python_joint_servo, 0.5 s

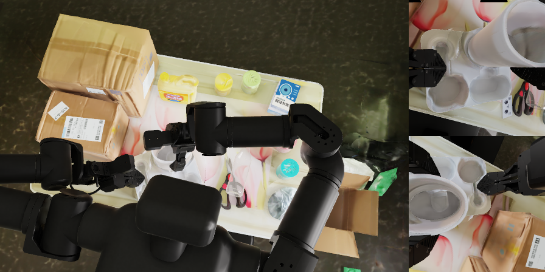R joints -91 -18 97 -119 -62 61 26, 276 101 136, -13 28 -95, 91 42 0, 90. L joints 158 79 112 -154 53 33 6, 178 188 63, 22 -40 -89, -89 -46 -1, 0. Camera 24 -63 1352, 26 6 -96, 24 -97 1
right.servo_j([-1.596, -0.314, 1.701, -2.070, -1.082, 1.064, 0.453])
right.gripper.move(0.090)
left.servo_j([2.765, 1.384, 1.961, -2.681, 0.922, 0.570, 0.109])
left.gripper.move(0.000)

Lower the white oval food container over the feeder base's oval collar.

right.servo_j([-1.576, -0.316, 1.722, -2.063, -1.063, 1.050, 0.446])
right.gripper.move(0.069)
left.servo_j([2.768, 1.385, 1.960, -2.675, 0.925, 0.579, 0.109])
